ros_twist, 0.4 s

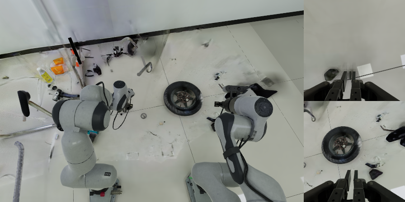R 353 -370 395, 49 1 -87, -4 -100 -3, 10. L 498 206 20, -1 0 -100, -5 -100 0, 14. Camera -99 34 1256, 48 -3 -88, -1 -100 2

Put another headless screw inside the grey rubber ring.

right_twist: {linear: {x: 0.000, y: 0.000, z: 0.000}, angular: {x: 0.00, y: 0.00, z: 0.00}}
right_gripper: {position: 0.010}
left_twist: {linear: {x: 0.000, y: 0.001, z: -0.001}, angular: {x: 0.00, y: 0.00, z: 0.00}}
left_gripper: {position: 0.014}
